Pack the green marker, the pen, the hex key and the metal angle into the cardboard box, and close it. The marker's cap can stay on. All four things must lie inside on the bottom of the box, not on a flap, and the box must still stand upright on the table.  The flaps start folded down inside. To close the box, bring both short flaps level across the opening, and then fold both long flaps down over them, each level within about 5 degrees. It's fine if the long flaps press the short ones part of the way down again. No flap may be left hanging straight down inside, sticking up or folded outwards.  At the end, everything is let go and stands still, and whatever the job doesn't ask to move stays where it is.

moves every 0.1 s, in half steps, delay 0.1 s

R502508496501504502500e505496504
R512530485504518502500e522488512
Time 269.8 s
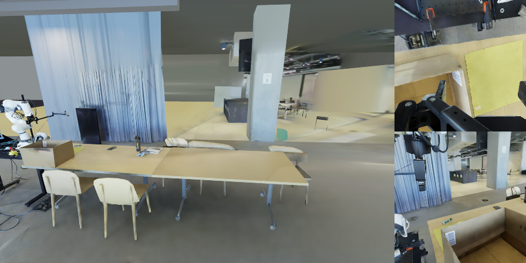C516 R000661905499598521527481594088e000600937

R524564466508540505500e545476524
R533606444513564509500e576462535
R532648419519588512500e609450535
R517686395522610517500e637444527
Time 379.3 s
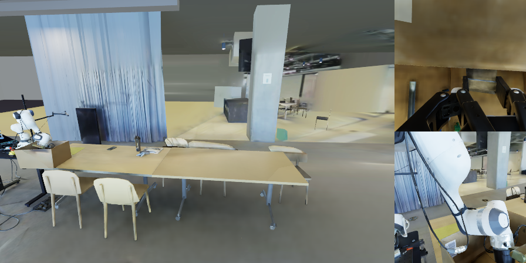C516 R000755834474585454405470497037e000614894

R470432561512502504490
R468428558512502504490
R467426553512502504490
R465424550510502505490
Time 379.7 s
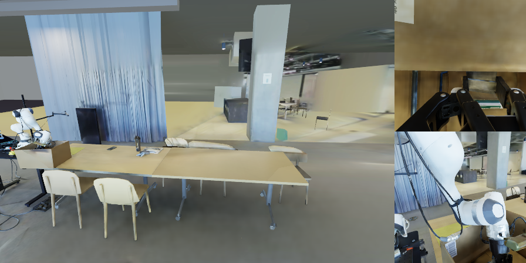C516 R000748842475587459404471497037e000609897

R466424547509502504490
R467422545508500505490
R465422543507500503490
R465420538505500504490
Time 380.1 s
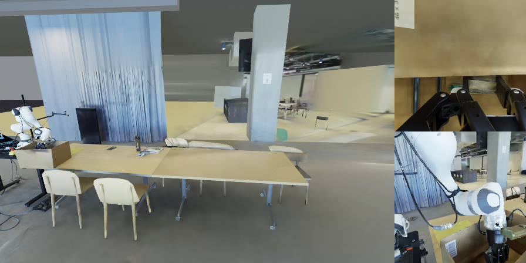C516 R000739847475589461404472497037e000604902

R466420536505500504490
R465418531505500504490
R465418527505500504490
R466416521505500504490
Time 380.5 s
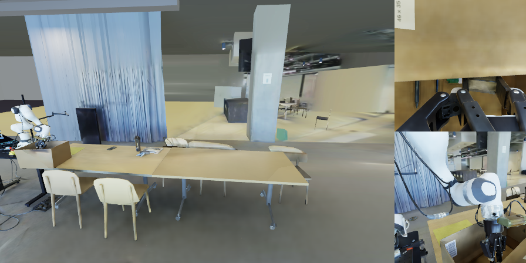C516 R000730851476590462404473497037e000599907

R467414516504500502490
R468412509
R467410504504498502490
R467404497506498501490
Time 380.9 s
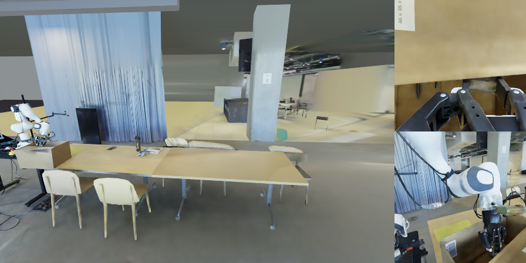C516 R000721852477590463403475497037e000595911

R468400490
R467394478504500500490
R469390470
R472384451506500499490
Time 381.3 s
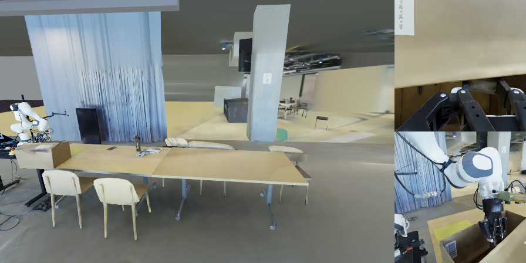C516 R000708850480591464403477497037e000592916

R477382437507500500490
R481384420509500499490
R483390409511500498490
R487404397511500498490
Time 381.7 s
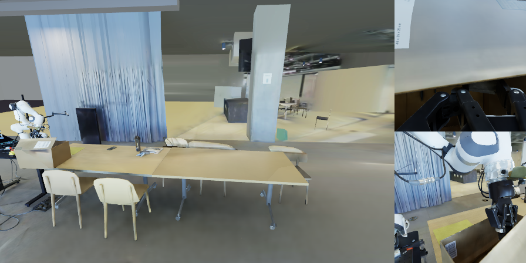C516 R000691839482592465402480497037e000591918

R490418390512500497490
R494440381512500497490
R501458374514500496490
R506482381515500498490
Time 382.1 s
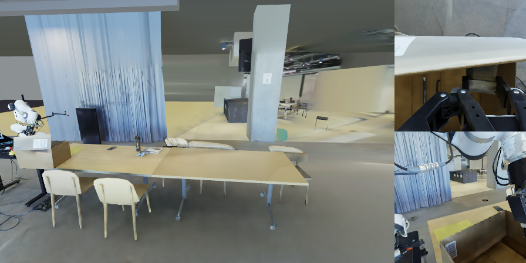C516 R000679821486593466401484498037e000592913

R508498391515498498490
R509506431512498500490
R508508464511498503490
R507506493511498503490
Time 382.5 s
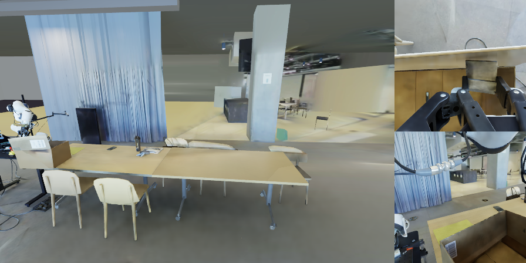C516 R000678807487594468401486498037e000595906

R503502505511498503490
R501500509508498502490
R500500512508496502490
R501500509508498502490
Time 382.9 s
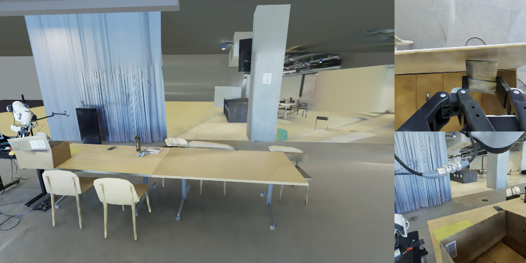C516 R000678807487594470401486498037e000596904

R500502507506498501490
hold
R499502498
R497502499
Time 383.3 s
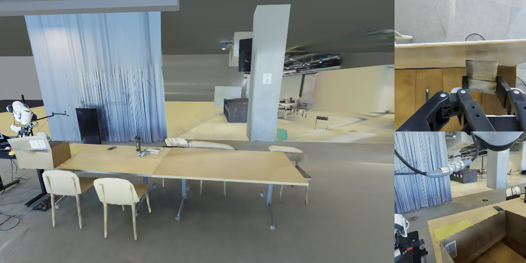C516 R000679808487595472401485496037e000596904

hold
hold
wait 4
R505516527499530498490
R515532554496558498490
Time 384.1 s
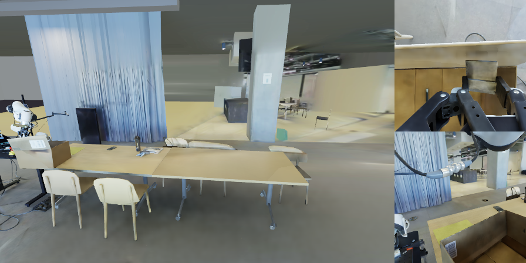C516 R000679808486595472401485498037e000596903

R524546579496582498490
R532556593494592499490
R534558592493596500490
R534556588490598499490
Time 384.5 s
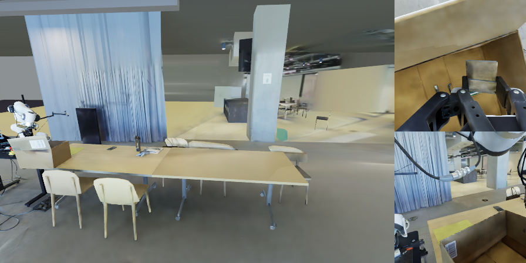C516 R000686821477595480409486538037e000597904

R533554583492600498490
R533552583492602498490
R532552581492602498490
R532552581491602501490
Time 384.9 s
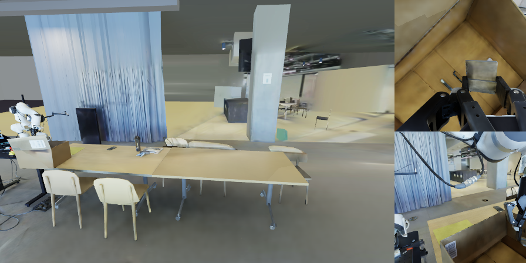C516 R000694836471595491438488577037e000600903

R532552581491602501490
R532554581491602501490
R525552567490602504490
R517548553492602505490
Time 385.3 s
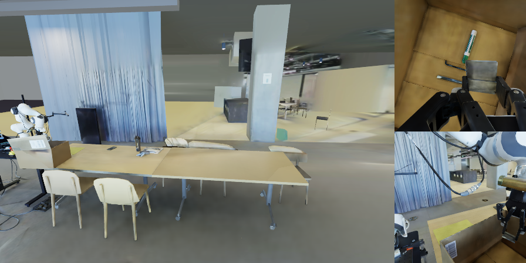C516 R000702849470595504482490598037e000602902

R509546537491602508490
R506546525492602510490
R503548520492602510490
R504552518492602510490
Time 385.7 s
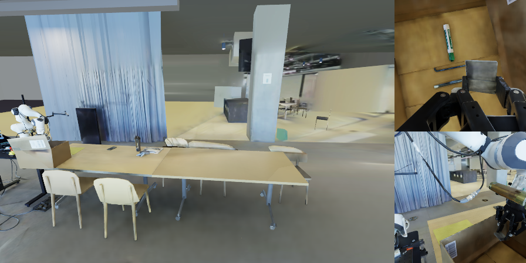C516 R000709855473595518531491595037e000604900

R507556519492602510490
R506562520492600510490
R502572522492600510490
R499580524493602511490
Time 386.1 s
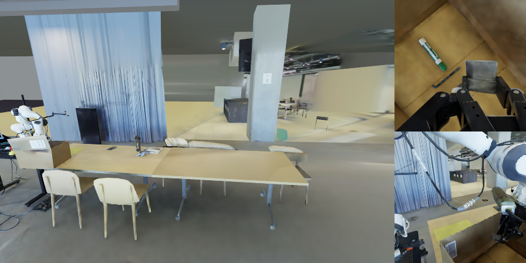C516 R000716859481594530573493568037e000606898

R495592527493602511490
R494604528496602512490
R491622527499590513490
R488636526501578513490
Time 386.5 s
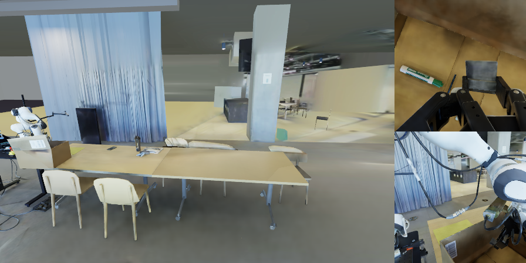C516 R000729863494593537596496527037e000608897

R487646520505552511490
R485652514506532510490
R487646513507518507490
R489640512506512506490
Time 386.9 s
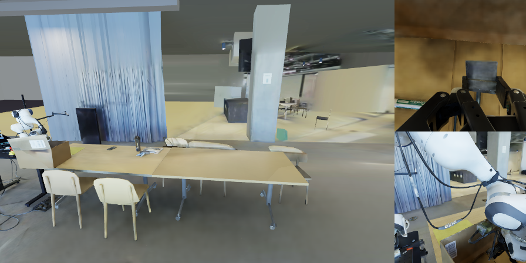C516 R000749866498590543600499507037e000614893

R494612520505508504490
R500584531
R503550536
R502524537
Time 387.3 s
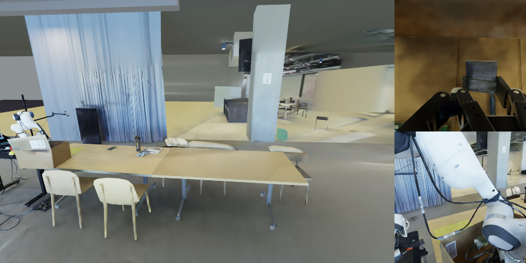C516 R000764871498588547600500504037e000621889

R498508534
R491502531
R485500533495500503490
R481498533493502504490
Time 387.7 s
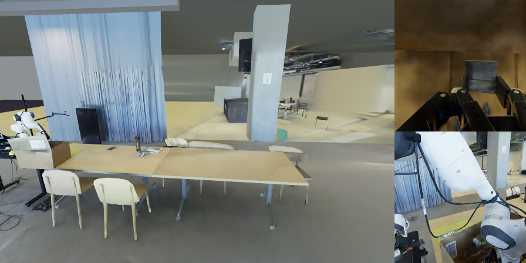C516 R000765876499588548600499504037e000622889

R480496524493502504490
R479494515493502504490
R479494508493504504490
R479494504493504504490
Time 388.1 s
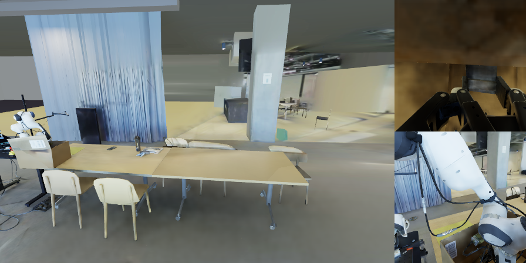C516 R000765878499588548600499505037e000621890

R479496504493504504490
R479496504493504504490
R479496504493504504490
R483496503495502503490
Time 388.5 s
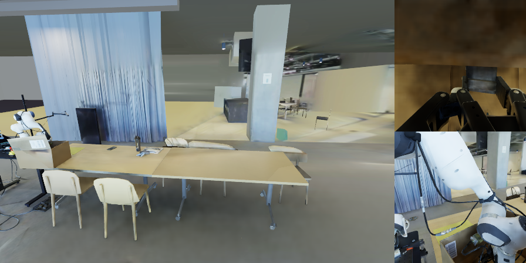C516 R000764879499588547600499504037e000620891

R489498502
R494500499
hold
R502504496
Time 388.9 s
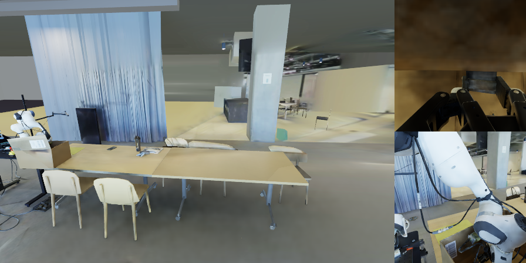C516 R000764879498589545600500503037e000618892

R502504496
R503504498
R504504500
R504504500
R504504500
R504504500
R504504500
R504504500
R504504500
R504504500
R503502498
R503502498
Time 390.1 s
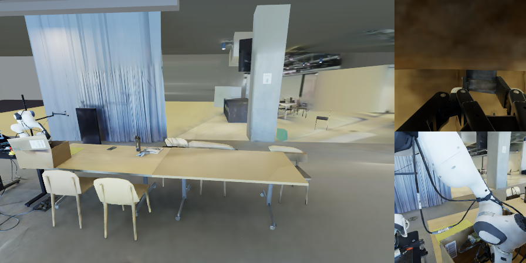C516 R000764879498589545600500503037e000619892

hold
hold
hold
hold
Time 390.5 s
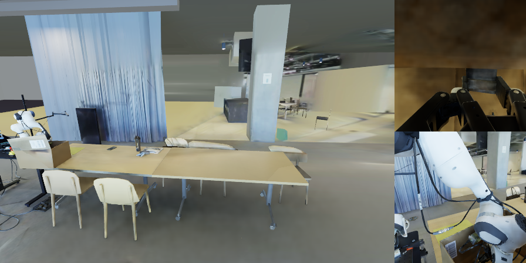C516 R000764879498589545600500503037e000619892

hold
R499490503
R499480506
R499472506
R496466505
R494460499
R491458496
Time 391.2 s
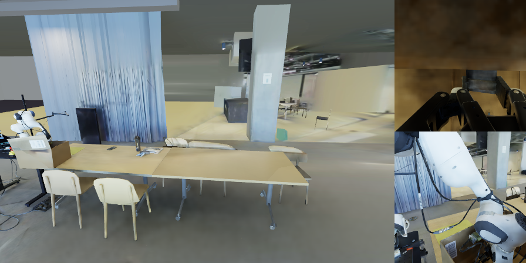C516 R000763879499589545600499504037e000618892

R489460486
R488462477499500503490
R485466465498502504490
R485468457495502503490
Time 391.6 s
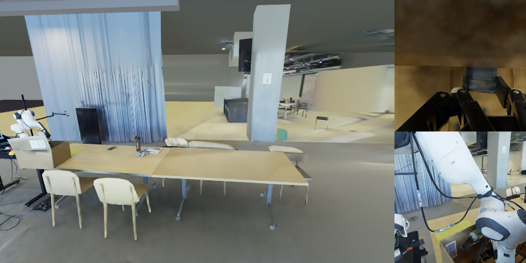C516 R000760877499590544600499504037e000617893

R485464450495502503490
R487460445493502504490
R487454442493502504490
R487450442493502504490
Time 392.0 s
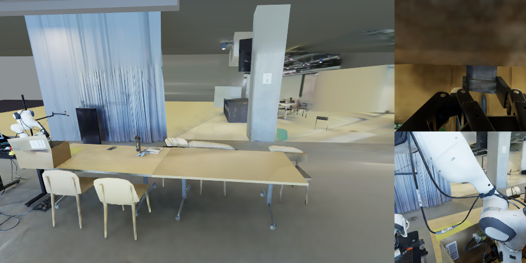C516 R000757869500591541600498504037e000617892

R488446444493502504490
R488442446493502504490
R487438449493502504490
R488436451493502504490
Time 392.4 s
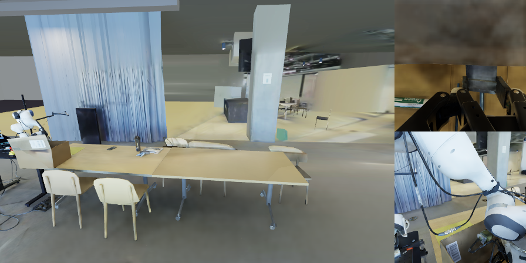C516 R000752861500593537600498505037e000616892

R489434455493502504490
R488432458493502504490
R488430462493504504490
R488428465495504503490
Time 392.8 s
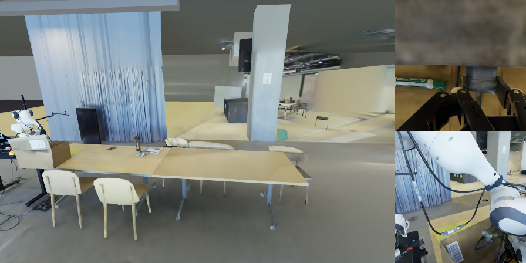C516 R000745854500594533600499505037e000614892

R487424468495504503490
R486422471496504505490
R486422474496502505490
R488422477
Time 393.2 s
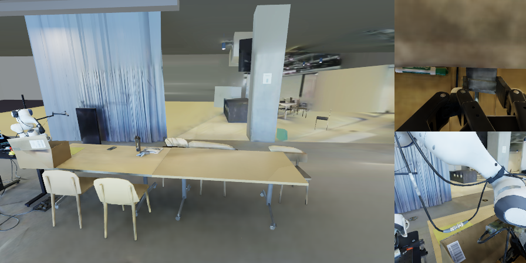C516 R000736849500595531600499505037e000611894

R487420482498502504490
R488420484497504502490
R485420488495504503490
R486418492495504503490
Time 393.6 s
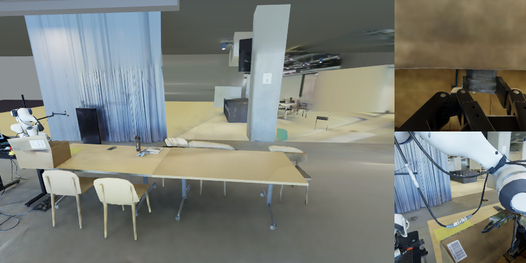C516 R000727845500596529600499505037e000609895

R485416498496504505490
R485414502
R485410507498502504490
R486406511497502502490
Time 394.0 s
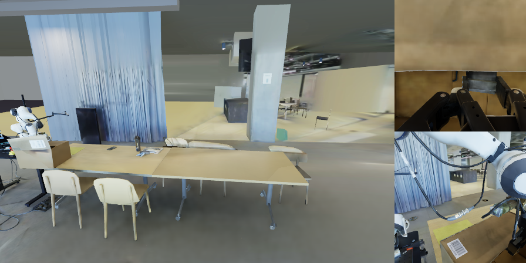C516 R000717845500596527600499505037e000605898

R484400524
R483394534
R485388554
R485384571
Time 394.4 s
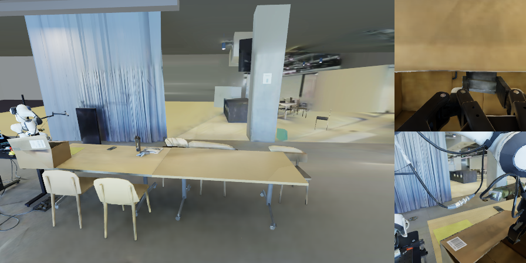C516 R000704847500596526600498505037e000601902

R485384592
R482388608
R478402623
R473416635
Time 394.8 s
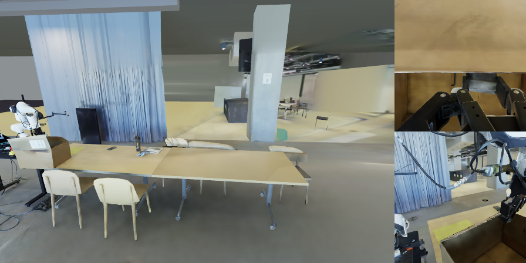C516 R000688859500597526600499505037e000596909

R469438647
R466454653
R465476644
R468492633
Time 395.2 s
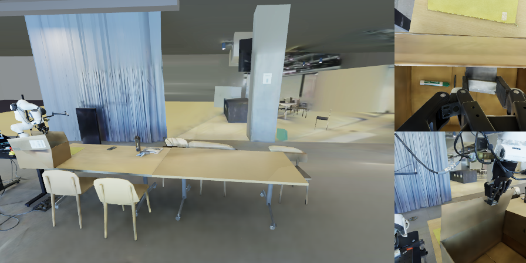C516 R000679878499597525600500506037e000592917

R470500592503506501490
R476504555502506499490
R481504526502508499490
R488504515502508496490
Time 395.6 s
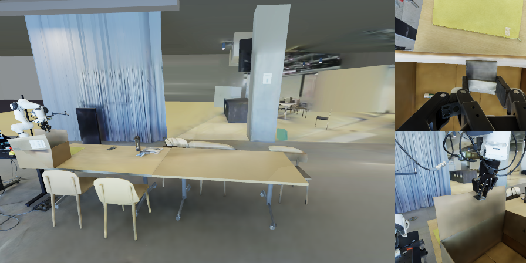C516 R000679888497597525600502506037e000590922

R491504513502506496490
R491502513502506496490
R490500511502504496490
R493498507
